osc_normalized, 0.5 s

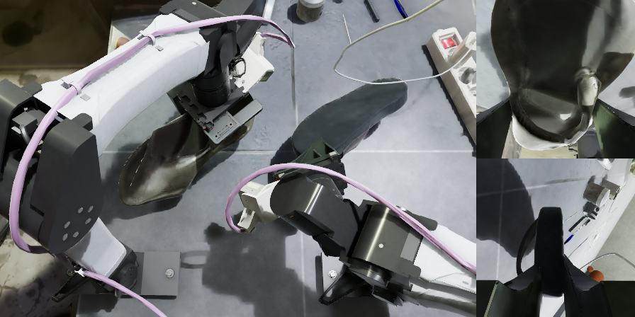R 200 -110 116, 77 20 -61, 55 27 79, 15. L 251 86 90, 0 1 -100, -75 -67 -1, 81. Camera 1 -3 714, 29 4 -96, 1 -100 -4

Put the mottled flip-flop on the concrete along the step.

[0.001, 0.003, 0.003, 0.000, 0.000, 0.000, 1.00, -0.004, 0.000, 0.003, 0.000, 0.000, 0.000, -0.61]
